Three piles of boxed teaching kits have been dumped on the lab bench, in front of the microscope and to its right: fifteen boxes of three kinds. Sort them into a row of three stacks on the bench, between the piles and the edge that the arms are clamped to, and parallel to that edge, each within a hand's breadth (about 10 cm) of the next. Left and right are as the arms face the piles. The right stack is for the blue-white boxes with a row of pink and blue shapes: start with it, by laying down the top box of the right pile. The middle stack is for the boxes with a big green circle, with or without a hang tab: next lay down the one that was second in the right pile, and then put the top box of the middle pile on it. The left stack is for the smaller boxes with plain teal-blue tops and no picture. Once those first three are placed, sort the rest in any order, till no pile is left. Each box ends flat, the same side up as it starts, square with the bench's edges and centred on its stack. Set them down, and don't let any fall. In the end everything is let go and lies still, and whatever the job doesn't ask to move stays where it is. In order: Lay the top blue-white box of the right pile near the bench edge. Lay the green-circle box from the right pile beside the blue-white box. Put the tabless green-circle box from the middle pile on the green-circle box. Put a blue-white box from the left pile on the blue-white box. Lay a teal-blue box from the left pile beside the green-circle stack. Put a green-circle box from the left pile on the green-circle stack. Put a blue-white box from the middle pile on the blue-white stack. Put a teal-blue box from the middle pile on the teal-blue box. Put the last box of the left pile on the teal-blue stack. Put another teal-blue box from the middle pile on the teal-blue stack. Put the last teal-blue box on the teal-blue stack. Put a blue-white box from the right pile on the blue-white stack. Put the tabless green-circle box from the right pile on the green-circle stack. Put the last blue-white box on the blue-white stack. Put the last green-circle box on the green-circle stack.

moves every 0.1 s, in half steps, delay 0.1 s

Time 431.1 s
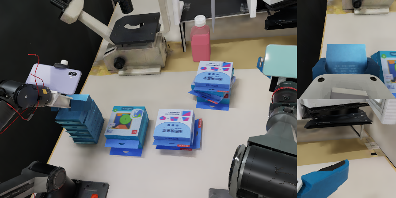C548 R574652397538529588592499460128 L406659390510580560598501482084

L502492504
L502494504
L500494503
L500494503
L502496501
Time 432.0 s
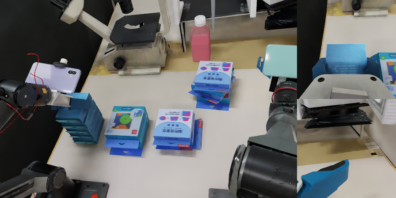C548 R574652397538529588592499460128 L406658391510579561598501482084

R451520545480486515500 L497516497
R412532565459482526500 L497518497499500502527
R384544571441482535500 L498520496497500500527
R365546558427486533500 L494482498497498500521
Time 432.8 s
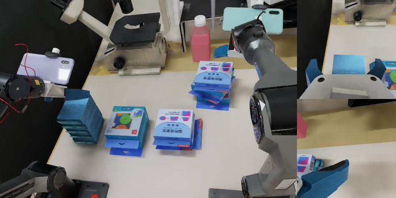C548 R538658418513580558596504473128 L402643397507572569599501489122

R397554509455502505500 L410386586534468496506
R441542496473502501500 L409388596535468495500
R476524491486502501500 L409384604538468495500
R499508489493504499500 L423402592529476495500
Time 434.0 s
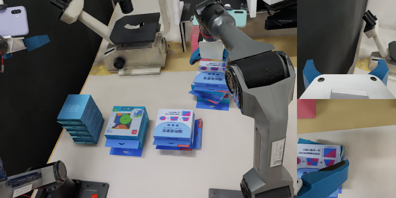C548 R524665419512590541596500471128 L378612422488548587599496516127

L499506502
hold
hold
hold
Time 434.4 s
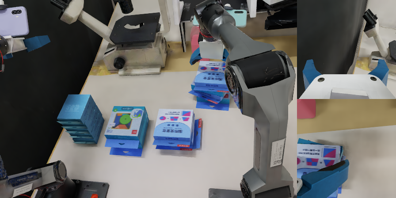C548 R524665419512590541596500471128 L378613422488549587599496516127

hold
R500530500
R498560499
R497564500
R497550503
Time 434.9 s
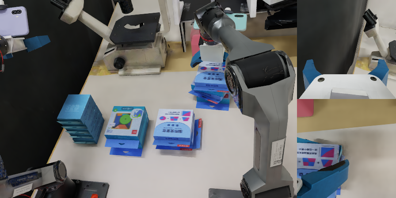C548 R525670419513591540596499471128 L378613422488549587599496516127

R498524506502498501495
R498508506503498503495
R497504503
R497504500
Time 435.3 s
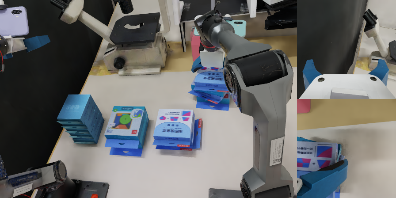C548 R525674419513591540596500471124 L378613422488549587599496516127

hold
hold
R500500500502500501460
R500500500500500500460
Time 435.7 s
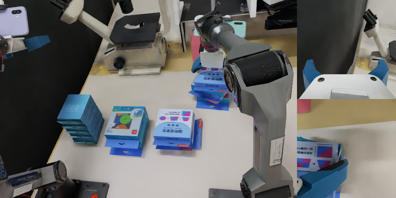C548 R525675419512591541596500471120 L378613422488549587599496516127

R498500499500500500464
R498500499500500500464
R498500499500500500464
R493470492500496500490
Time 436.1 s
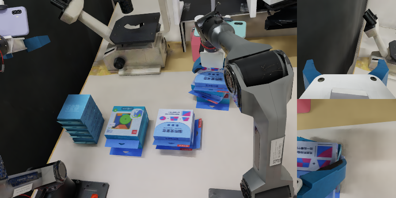C548 R525675419512590541596500471117 L378613422488549587599496516127

R487440487500492500490
R457430455498462499490
R430428431498436496490
R415446418498414493490
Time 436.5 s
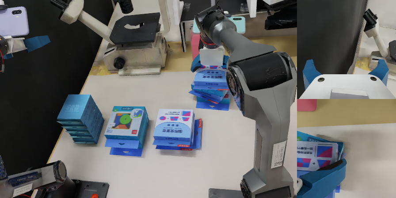C548 R522668416508591541598500481117 L378613422488549587599496516127

R410466411496408492490
R417482412496406492490
R420486415498406493490
R423494417499406494490
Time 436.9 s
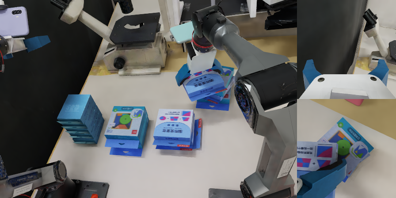C548 R508662403490591540595497531117 L378613422488549587599496516127

R423500417501406496490
R421510416500406497490
R420516412501406498490
R416522406500404503490
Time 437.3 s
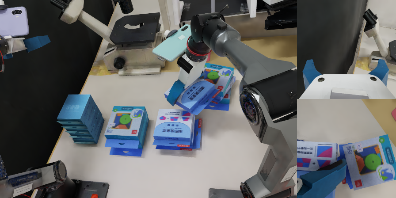C548 R496663390473591530567496574117 L378613422488549587599496516127

R413528404501404506490
R429546422496426505490
R448566440495446503490
R472552465494472501490
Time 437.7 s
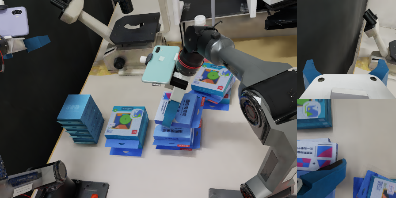C548 R483670376459590511523499597117 L378613422488549587599496516127

R486530486497488500490
R491506498
R492500501
R494500498
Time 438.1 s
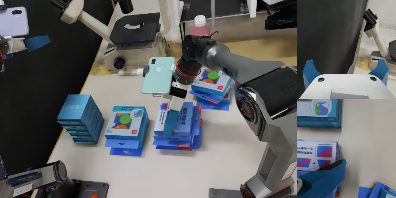C548 R482674374458591509519499598117 L378613422488549587599496516127

R494500498
R496500499
hold
hold
hold
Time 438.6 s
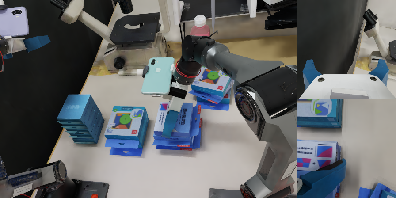C548 R482674374458591508519500598117 L378613422488549587599496516127

hold
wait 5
R500508497
R498516499500498500490
R500516497500498500514
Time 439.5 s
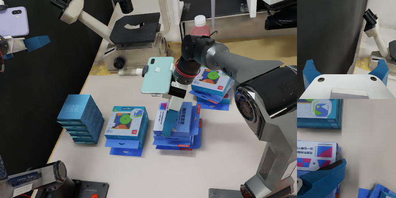C548 R481674374458590508518500598117 L378613422488549587599496516127

R503516497500498500513
R504482501501502498510
R507450503503506500500
R533436529501534498500
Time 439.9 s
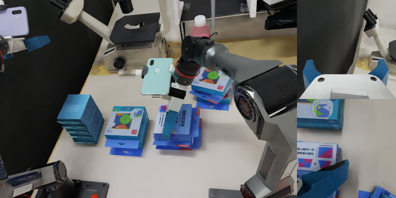C548 R480673375457590508517499599128 L378613422488549587599496516127

R558432552498560496500
R576452569492580494500
R582468577491588492500
R580480573488590493500
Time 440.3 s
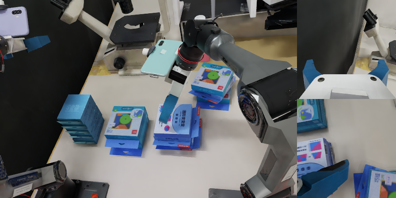C548 R488663384464591520550501586128 L378613422488549587599496516127

R578490569485590493500
R578498566485590496500
R578500566487590497500
R579506564488592496500
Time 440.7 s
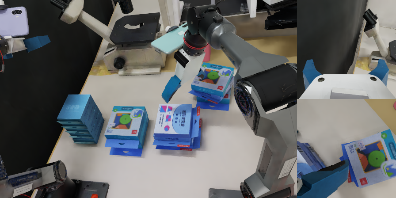C548 R497661394476593527582504558128 L378613422488549587599496516127

R578512566490592497500
R581518565490592497500
R581522565493592497500
R584526571497592497500
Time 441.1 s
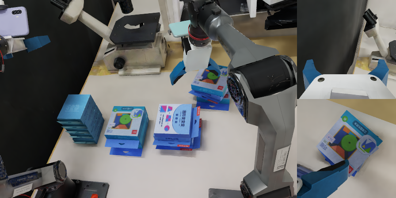C548 R508663406494595529600505505128 L378613422488549587599496516127

R587526573500592497500
R584534571500576497500
R578542563498562496500
R554530538498536496500
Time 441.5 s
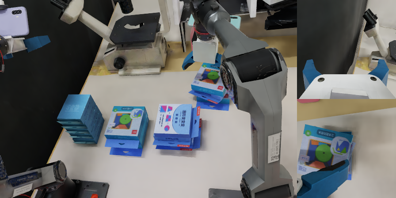C548 R518668416506596528594504466128 L378613422488549587599496516127

R535516518498520496500
R520502504500508497500
R516496503
R516498503
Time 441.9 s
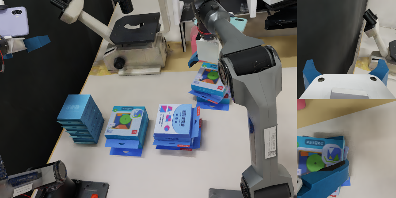C548 R521671419510596526590503456128 L378613422488549587599496516127

R516498503
R514498501
R510498500
R504498501
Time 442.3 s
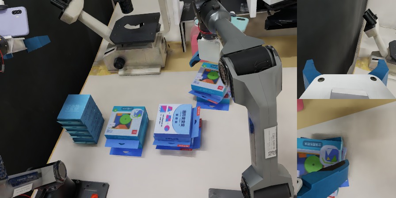C548 R523671419511596526589502455128 L378613422488549587599496516127

hold
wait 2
R500532500
R501564498
R500566500
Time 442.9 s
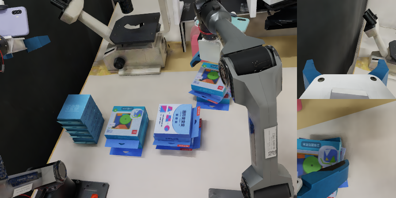C548 R524673419511596526589501455128 L378613422488549587599496516127

R500552503
R501526506501500498495
R501516506501500498495
R499512502
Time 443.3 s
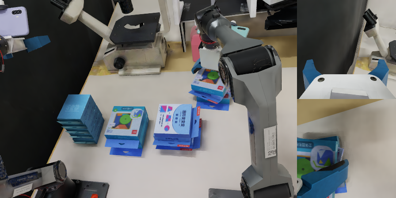C548 R524680419512596526589501455125 L378613422488549587599496516127

R497510500
R496512499
R496512499
R496510499499500502460
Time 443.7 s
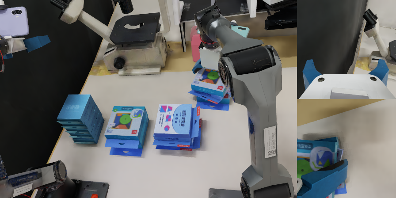C548 R524680420512596527589501454123 L378613422488549587599496516127

R497508497499500502460
R498506496497500500466
R500506497497500500466
R500506497497500500466
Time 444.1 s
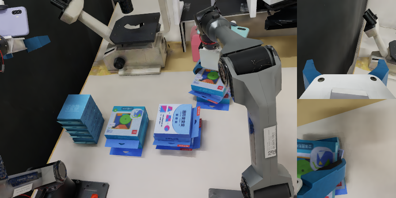C548 R524680420512596527589502455115 L378613422488549587599496516127

R498474496499496502490
R497440495500494500490
R458412476501468498490
R415388462507444501490
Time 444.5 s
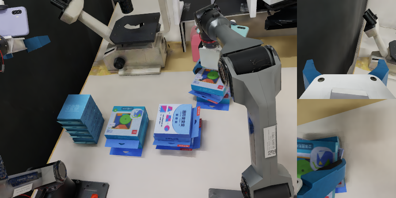C548 R524678418512596525590500457115 L378613422488549587599496516127

R373396451512420502490
R349412445510410503490
R350434440512406502490
R359448435510406500490
